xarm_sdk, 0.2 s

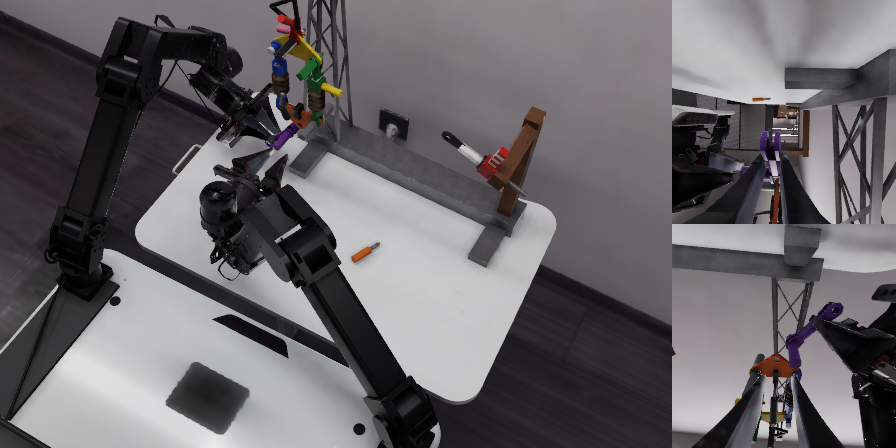R 349 130 150, 100 -5 1, 5 99 -9, 28. L 422 179 102, -7 -90 -42, 100 -6 -2, 15. Camera -399 -397 1233, 51 27 -82, 48 -88 0
right.set_servo_cartesian([348.7, 130.0, 149.9, -84.0, 84.7, -86.9])
right.set_gripper_position(275)
left.set_servo_cartesian([422.5, 178.9, 102.3, -177.1, 64.9, 89.0])
left.set_gripper_position(145)

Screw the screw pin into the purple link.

right.set_servo_cartesian([348.1, 139.1, 143.3, -87.4, 83.7, -90.3])
right.set_gripper_position(271)
left.set_servo_cartesian([422.3, 178.8, 102.5, -177.3, 64.9, 88.9])
left.set_gripper_position(0)
